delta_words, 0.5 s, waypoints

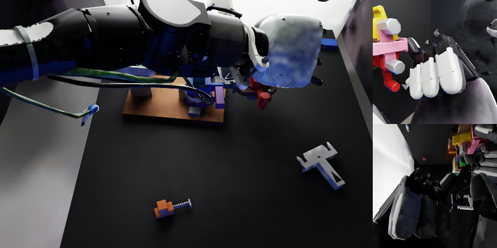R 172 262 407, -59 56 -58, 53 -27 -80, 21, tips 40 95 67, 43 49 71, 23 74 4, 38 72 -10, 49 71 -26. L 108 364 364, -2 96 26, 100 2 -1, 57, tips 32 -113 77, 33 -30 79, 17 -76 7, 31 -76 -4, 42 -80 -24. Camera 463, -2 83 56, 100 3 0

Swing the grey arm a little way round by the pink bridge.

R right 0 tipaway 0 open 5t500499500i500501500m500500500 L left 1 near 4 cw 3 close 44
